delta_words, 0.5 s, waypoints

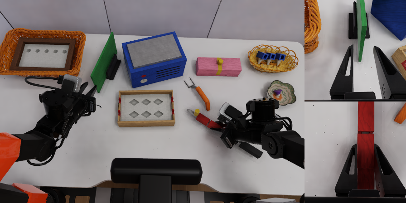R 222 714 232, -53 76 38, 59 2 80, 20. L -188 645 344, 28 41 87, 95 -1 -30, 26. Camera 744, 2 91 41, 100 -2 0

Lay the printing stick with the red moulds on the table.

R left 1 down 4 away 2 tipaway 2 tipleft 1 close 20 L right 0 tipaway 0 close 1
